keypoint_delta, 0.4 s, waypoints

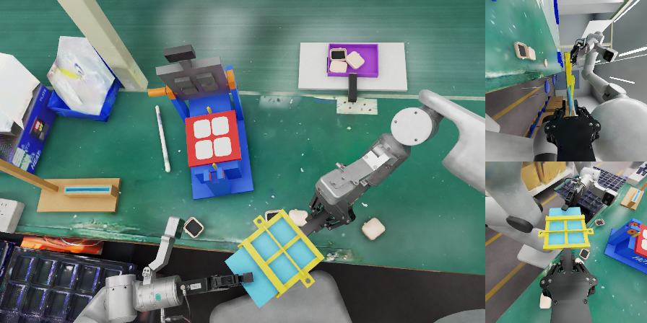R 63 719 142, -61 64 -47, -61 0 79, 20. L -79 733 35, 99 -1 15, -1 -100 0, 22. Camera 857, -11 93 35, 99 12 0

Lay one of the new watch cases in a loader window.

R530513493465500545497500518 L441503490503476487496541506
